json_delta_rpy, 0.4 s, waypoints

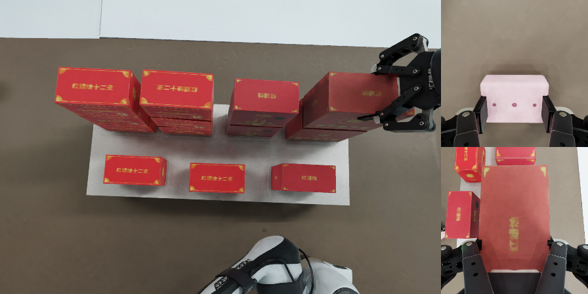R 620 -240 422, 0 47 -88, 100 -3 -2, 62. L 265 -221 21, 0 0 -100, -79 -61 0, 54. Camera 473 13 876, 14 -3 -99, 1 -100 3

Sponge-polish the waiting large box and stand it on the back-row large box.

{"right": {"position": {"x": -1.2, "y": 0.9, "z": -3.1}, "grip": 1.00}, "left": {"position": {"x": -0.6, "y": 0.9, "z": -3.4}, "rotation": {"roll": 0.1, "pitch": 0.1, "yaw": -0.1}, "grip": 1.00}}
